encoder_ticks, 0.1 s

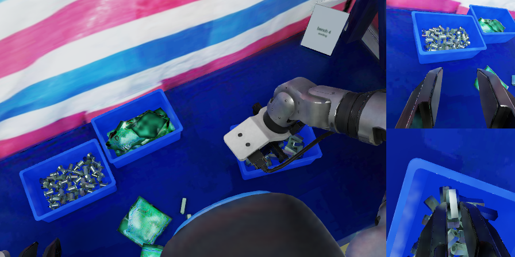R joints -66 -61 79 10 21 6 54, 256 -153 36, -8 32 -95, 98 22 -1, 12. L joints 22 42 43 -37 -65 57 -17, 215 220 128, 77 -40 -50, -24 -91 35, 34. Camera 57 49 768, 36 -15 -92, -38 -92 0
1301,1352,2950,2162,2283,2116,2663,12,2299,2526,2532,1626,1304,2694,1860,34

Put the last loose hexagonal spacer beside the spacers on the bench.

1241,1259,2921,2045,2337,2168,2719,0,2299,2526,2532,1626,1304,2694,1860,34
